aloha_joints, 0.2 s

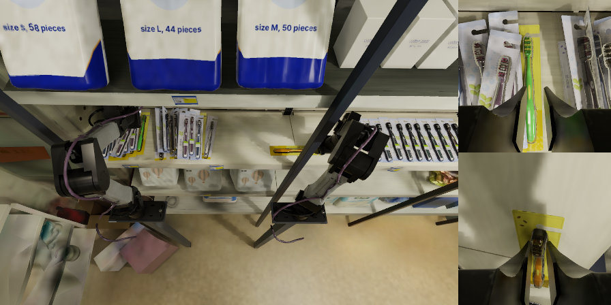R joints -31 97 51 -32 -8 58, 279 -418 17, 23 1 -97, -97 -2 -23, 17. L joints 10 83 43 -1 7 6, 371 357 96, 76 0 -65, 1 -100 0, 20. Camera -197 -26 898, 46 -1 -89, 1 -100 2
[0.175, 1.442, 0.747, -0.019, 0.131, 0.107, 0.23, -0.547, 1.698, 0.884, -0.557, -0.131, 1.019, 0.19]

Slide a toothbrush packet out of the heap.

[0.174, 1.489, 0.743, 0.028, 0.118, 0.107, 0.22, -0.547, 1.698, 0.884, -0.557, -0.131, 1.019, 0.00]
